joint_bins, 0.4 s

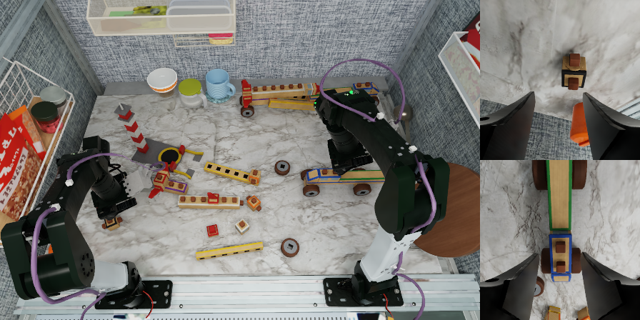R joints 13 105 93 -85 27 105, 321 -275 137, 0 -46 -89, -100 0 0, 49. L joints 12 82 55 -60 -1 77, 221 398 74, 5 3 -100, -90 -43 -6, 54. Camera -117 3 859, 54 1 -84, -1 -100 -2

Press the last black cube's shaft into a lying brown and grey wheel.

128 128 128 128 128 128 148 128 129 124 132 128 128 161
